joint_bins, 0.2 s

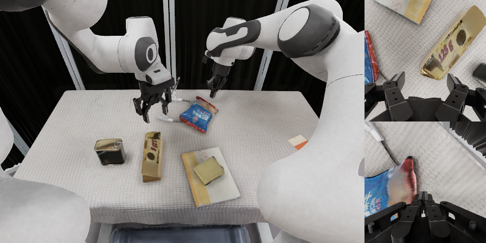R joints -21 60 37 -75 -21 118 -73, 702 -152 47, -15 22 -96, 65 -71 -26, 1. L joints -11 11 -7 -132 -7 135 85, 466 87 128, -15 -6 -99, -61 79 4, 69. Camera -141 -16 669, 73 1 -69, 0 -100 -2

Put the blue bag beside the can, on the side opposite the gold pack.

128 128 128 128 128 128 128 0 117 132 130 132 129 135 47 181
